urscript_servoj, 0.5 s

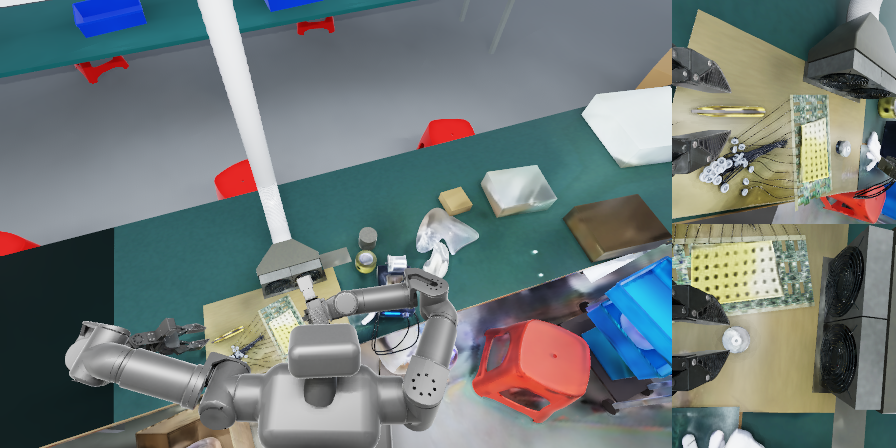R joints -74 -25 96 -120 -137 15 -81, 316 52 134, 27 12 -95, 42 -91 0, 29. L joints 31 111 -53 -87 60 -57 -24, 230 454 114, 34 -62 -71, -88 -48 0, 43. Camera -86 -45 1424, 52 2 -85, 3 -100 -1
servoj([-1.2975, -0.4323, 1.6811, -2.0961, -2.3994, 0.2572, -1.4099]) # right
rq_move(187) # right
servoj([0.5394, 1.9453, -0.9174, -1.5149, 1.0430, -1.0035, -0.4214]) # left
rq_move(154) # left

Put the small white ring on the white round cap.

servoj([-1.3278, -0.4403, 1.7122, -2.1254, -2.3954, 0.2274, -1.3951]) # right
rq_move(185) # right
rq_move(153) # left
